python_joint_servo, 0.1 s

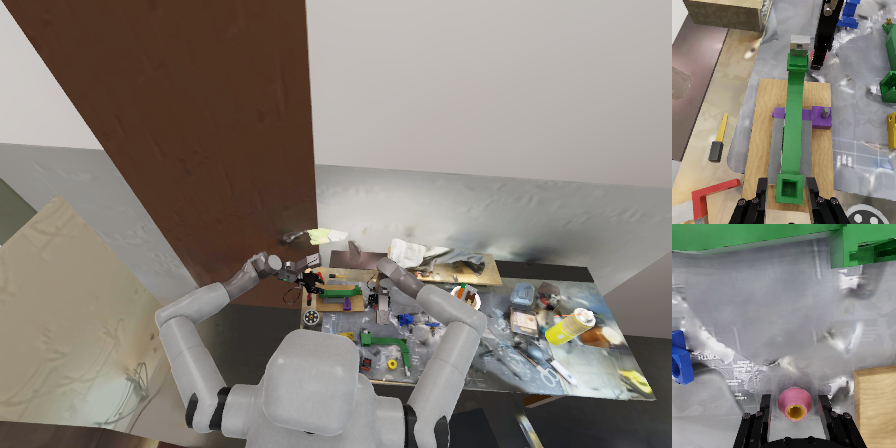R joints 89 33 -115 -72 -19 -46 56, 472 -196 20, 0 0 -100, 5 100 0, 44. L joints -75 44 90 -84 -51 23 -41, 493 48 109, 13 -70 -70, -98 -19 0, 34. Camera -102 -39 1193, 65 4 -76, 8 -100 2
right.servo_j([1.546, 0.579, -2.005, -1.262, -0.324, -0.796, 0.976])
right.gripper.move(0.044)
left.servo_j([-1.303, 0.760, 1.573, -1.469, -0.883, 0.403, -0.720])
left.gripper.move(0.034)

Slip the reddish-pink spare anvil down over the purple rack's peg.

right.servo_j([1.539, 0.576, -2.006, -1.256, -0.329, -0.796, 0.972])
